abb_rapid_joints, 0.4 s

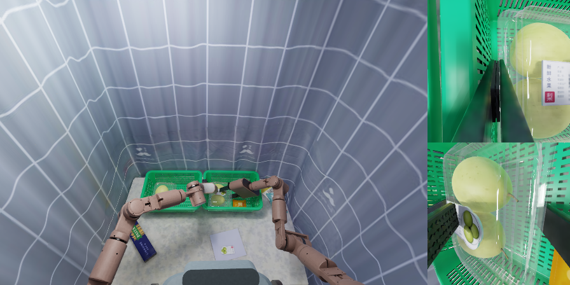R joints -50 96 105 -57 29 86 0, 622 -99 62, 24 66 -71, -7 -72 -69, 82. L joints -1 102 33 -52 -92 41 -69, 633 8 65, 43 -23 -87, -9 -97 21, 0. Camera -84 30 1229, 69 -4 -72, -3 -100 3
T_ROB_R: MoveAbsJ [-49.9,96.3,105.3,-56.9,29.4,86.4,0.4], vmax, fine, tool0;
T_ROB_R: g_MoveTo 82.0;
T_ROB_L: MoveAbsJ [-1.4,101.9,33.4,-52.0,-92.2,41.2,-69.3], vmax, fine, tool0;
T_ROB_L: g_MoveTo 0.0;

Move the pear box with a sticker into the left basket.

T_ROB_R: MoveAbsJ [-49.0,96.6,105.5,-59.2,29.7,89.5,2.3], vmax, fine, tool0;
T_ROB_R: g_MoveTo 81.8;
T_ROB_L: MoveAbsJ [-3.8,101.7,31.4,-53.2,-94.0,43.5,-68.6], vmax, fine, tool0;
